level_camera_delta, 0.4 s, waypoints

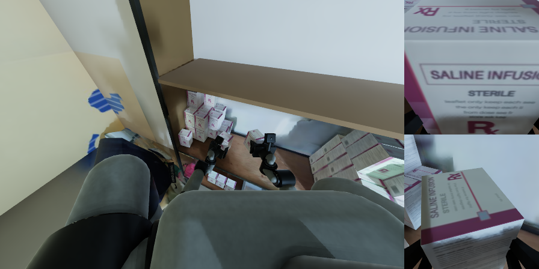R 311 489 411, 1 25 97, 100 0 -1, 62. L 140 588 465, 63 27 73, 76 0 -65, 70. Base. Camera 657, 0 72 69, 100 0 0

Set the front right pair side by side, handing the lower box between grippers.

R537513490500521499495 L523489494500520500493 B500500500
